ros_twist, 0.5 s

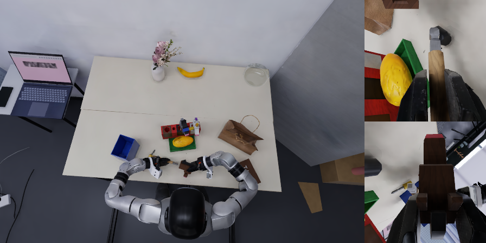R 204 -7 98, -26 82 -50, -74 16 65, 26. L 230 104 66, 25 -86 -44, -63 20 -75, 14. Camera 66 27 1124, 35 2 -93, 8 -100 1

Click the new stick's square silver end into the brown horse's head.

right_twist: {linear: {x: 0.000, y: 0.000, z: 0.000}, angular: {x: 0.00, y: 0.00, z: 0.00}}
right_gripper: {position: 0.000}
left_twist: {linear: {x: -0.003, y: -0.008, z: 0.067}, angular: {x: -0.05, y: -0.01, z: -0.04}}
left_gripper: {position: 0.000}
